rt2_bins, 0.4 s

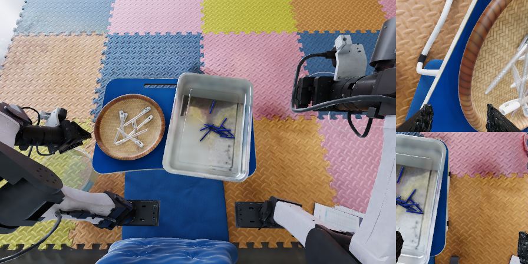R 275 -268 318, 46 3 -89, 2 -100 -2, 94. L 233 389 74, 21 -35 -91, 43 -80 41, 46. Camera 42 1 736, 32 0 -95, 2 -100 0

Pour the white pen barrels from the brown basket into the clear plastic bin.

0 128 128 128 128 128 128 0 128 128 128 128 128 127 134
